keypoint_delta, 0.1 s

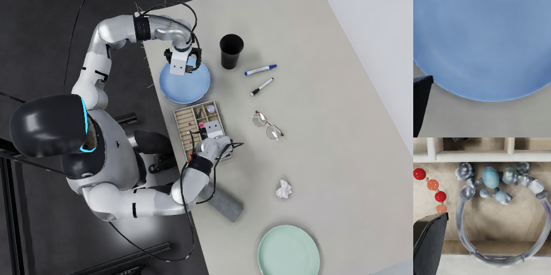R 35 883 189, -5 99 12, 96 1 28, 70. L -76 801 478, -1 100 0, -99 -1 16, 83. Camera 913, 0 97 26, 100 0 0

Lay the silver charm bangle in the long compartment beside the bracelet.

R500489500504500501496500498 L500500500495500501504500500
